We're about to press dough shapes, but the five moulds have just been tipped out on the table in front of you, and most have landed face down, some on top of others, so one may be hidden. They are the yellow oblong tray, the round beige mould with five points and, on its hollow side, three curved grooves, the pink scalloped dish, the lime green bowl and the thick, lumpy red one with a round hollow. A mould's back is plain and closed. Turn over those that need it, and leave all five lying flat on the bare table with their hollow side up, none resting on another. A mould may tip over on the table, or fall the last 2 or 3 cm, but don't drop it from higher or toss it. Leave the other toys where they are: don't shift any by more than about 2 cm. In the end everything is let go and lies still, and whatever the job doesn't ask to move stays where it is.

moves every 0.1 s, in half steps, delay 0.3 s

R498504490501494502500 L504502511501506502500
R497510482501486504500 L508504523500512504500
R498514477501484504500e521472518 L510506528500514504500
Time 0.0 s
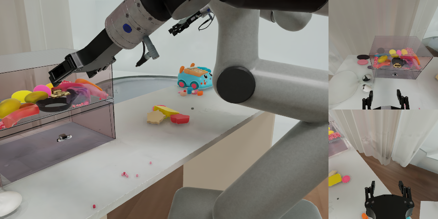C519 R510527590418556488482496598070e614504540 L461527381433556548558499581069e581490371

R499512479501484504500e530462523 L512506527500514504500
R504518477503484501500 L512508526500514504500
R501516478503486503500 L512510526500514504500e501482485
R498514477501484504500e518468525 L512508527500514504500e500478483
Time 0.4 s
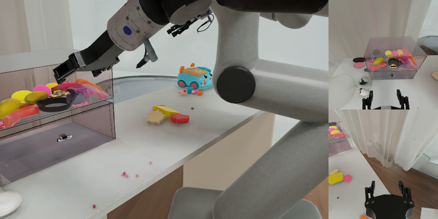C519 R509529586418553480472494596070e616501541 L463527386435554554566502576069e581490371

R498514477501484502500e521460533 L512508527499516503500
R504520477502484499500 L510508526501514502500
R500516477503486501500 L510508526500514504500
R498514477501486504500e510472526 L510508528500514504500
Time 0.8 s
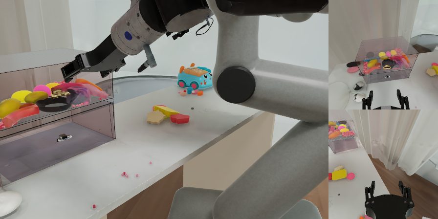C519 R508531582419552472462491592070e619497545 L465528392440552561573505568069e582488369

R498512477501484504500e510466533 L510506526500514504500e496482482
R504520477502484499500 L510506526500514504500e494478479
R500514477503486501500 L514510527501514502500
R498512477503486501500e501478525 L512510527501514502500
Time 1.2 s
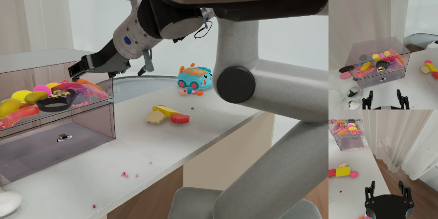C519 R508533578420550465454488588070e620493549 L466529397444550566578507562069e581487368

R496512478501486504500e501474532 L510508526500514504500
R502516478503486501500 L508508527500514504500
R501516478503486501500 L510508526499512503500e489484481
R498514477503484501500 L510508528500512504500e488480479
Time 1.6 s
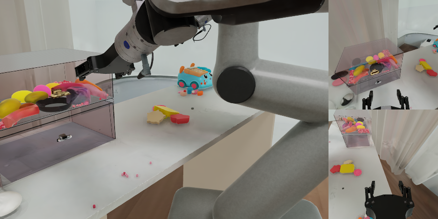C519 R507536573424549457444485582070e620490554 L469531403450548572585510552069e579484365

R496512478501486502500e493480533 L513510529499514503500
R496510478501486502500e495474534 L512510527499514503500
R504516477504486499500 L510508526500514504500
R501514478503486501500 L510508526501512504500
